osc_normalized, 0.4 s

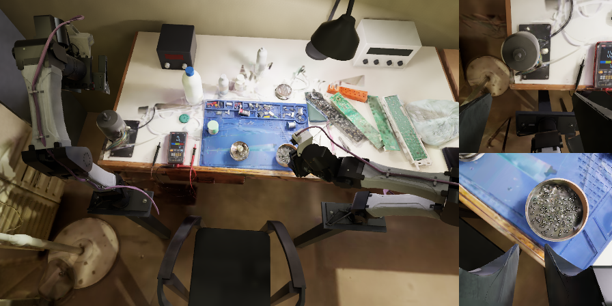R 155 -190 93, 59 47 -66, 61 -79 -1, 28. L 272 477 306, 48 2 -88, 2 -100 -1, 87. Camera -238 25 984, 42 2 -91, 6 -100 1

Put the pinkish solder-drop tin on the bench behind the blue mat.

[0.009, 0.039, -0.039, 0.010, -0.006, 0.015, 0.39, 0.000, 0.000, 0.000, 0.000, 0.000, 0.000, -1.00]
